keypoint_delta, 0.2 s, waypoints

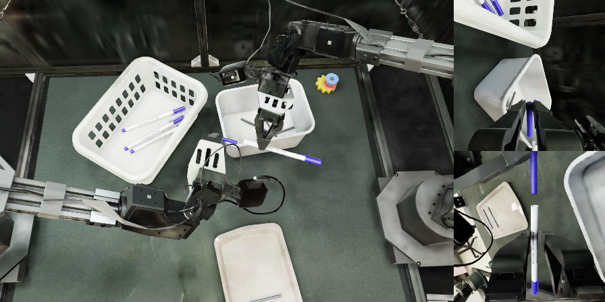R 75 641 293, -25 82 -52, 24 57 78, 8. L -18 649 304, 24 51 83, 17 -86 48, 7. Camera 796, 1 92 40, 100 -1 0

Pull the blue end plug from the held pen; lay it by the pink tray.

R504500506498501503494493490 L494496490487540478490525479
